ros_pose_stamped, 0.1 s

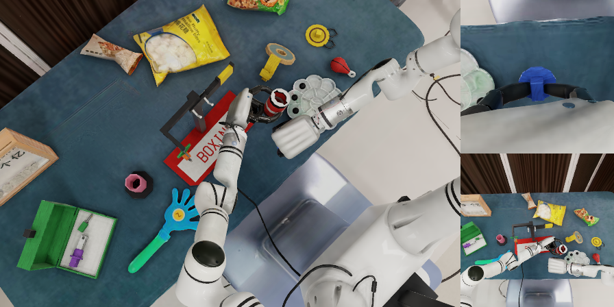R 305 -110 54, 8 -1 -100, 6 100 0, 14, tips 2 103 114, -13 118 145, -18 69 92, -34 75 80, -51 77 69. L 393 -148 119, -52 -83 -19, 86 -50 -13, 50, tips 0 92 126, 16 136 147, 20 69 88, 37 74 78, 53 77 69. Camera 256 158 1052, 13 -14 -98, -69 -73 1
right_pose: {position: {x: 0.3048, y: -0.1103, z: 0.0536}, orientation: {x: 0.029, y: 0.999, z: -0.002, w: 0.038}}
right_gripper: {position: 0.0141}
right_thumb: {thumb_x: 0.0024, thumb_y: 0.1029, thumb_z: 0.1135}
right_index: {index_x: -0.0126, index_y: 0.1180, index_z: 0.1450}
right_middle: {middle_x: -0.0179, middle_y: 0.0694, middle_z: 0.0924}
right_ring: {ring_x: -0.0343, ring_y: 0.0747, ring_z: 0.0804}
right_little: {little_x: -0.0505, little_y: 0.0769, little_z: 0.0691}
left_pose: {position: {x: 0.3931, y: -0.1475, z: 0.1188}, orientation: {x: 0.650, y: 0.418, z: -0.573, w: 0.272}}
left_gripper: {position: 0.0499}
left_thumb: {thumb_x: -0.0001, thumb_y: 0.0917, thumb_z: 0.1256}
left_index: {index_x: 0.0163, index_y: 0.1356, index_z: 0.1472}
left_middle: {middle_x: 0.0205, middle_y: 0.0687, middle_z: 0.0876}
left_ring: {ring_x: 0.0371, ring_y: 0.0740, ring_z: 0.0779}
left_little: {little_x: 0.0531, little_y: 0.0775, little_z: 0.0692}

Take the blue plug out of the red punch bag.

right_pose: {position: {x: 0.3037, y: -0.1107, z: 0.0518}, orientation: {x: 0.028, y: 0.999, z: -0.003, w: 0.037}}
right_gripper: {position: 0.0000}
right_thumb: {thumb_x: 0.0024, thumb_y: 0.1028, thumb_z: 0.1137}
right_index: {index_x: -0.0126, index_y: 0.1177, index_z: 0.1449}
left_pose: {position: {x: 0.3931, y: -0.1477, z: 0.1190}, orientation: {x: 0.650, y: 0.418, z: -0.573, w: 0.272}}
left_gripper: {position: 0.0000}
left_thumb: {thumb_x: 0.0000, thumb_y: 0.0913, thumb_z: 0.1260}
left_index: {index_x: 0.0164, index_y: 0.1349, index_z: 0.1472}
